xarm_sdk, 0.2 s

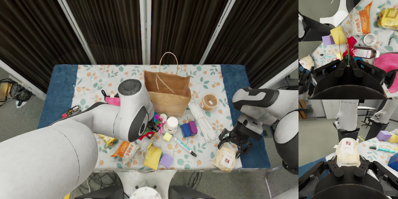R 267 -398 35, -69 44 -58, 49 87 6, 75. L 361 -29 133, -13 -17 -98, 61 76 -21, 3. Camera 181 -35 883, 39 1 -92, 0 -100 -1
right.set_servo_cartesian([266.9, -398.2, 35.3, 173.8, -54.6, 155.3])
right.set_gripper_position(751)
left.set_servo_cartesian([360.9, -28.6, 133.2, -167.7, 0.2, 141.6])
left.set_gripper_position(32)

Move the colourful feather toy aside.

right.set_servo_cartesian([263.5, -396.2, 49.9, 173.9, -54.3, 155.2])
right.set_gripper_position(750)
left.set_servo_cartesian([352.4, -14.7, 169.3, -167.7, -0.3, 142.5])
left.set_gripper_position(1)
